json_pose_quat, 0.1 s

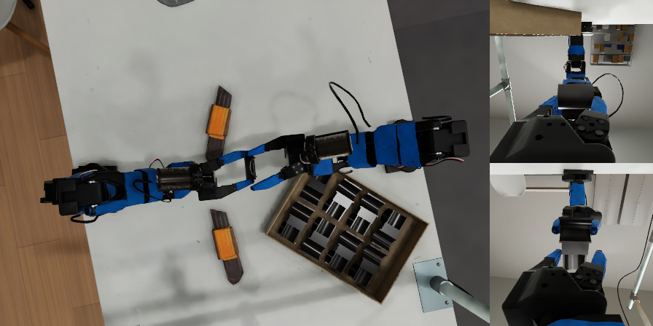R 6 -9 153, 5 100 1, -100 5 -1, 49. L -4 5 119, -4 -100 0, 100 -4 0, 42. Camera 1 4 710, 2 0 -100, -14 -99 -1
{"right": {"position": [0.006, -0.009, 0.153], "rotation": [0.517, -0.489, 0.506, 0.488], "gripper": 0.049}, "left": {"position": [-0.004, 0.005, 0.119], "rotation": [0.489, 0.509, 0.493, -0.509], "gripper": 0.042}}

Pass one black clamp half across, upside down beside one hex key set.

{"right": {"position": [0.007, -0.013, 0.150], "rotation": [0.523, -0.483, 0.501, 0.492], "gripper": 0.055}, "left": {"position": [-0.003, 0.006, 0.123], "rotation": [0.490, 0.508, 0.492, -0.510], "gripper": 0.018}}
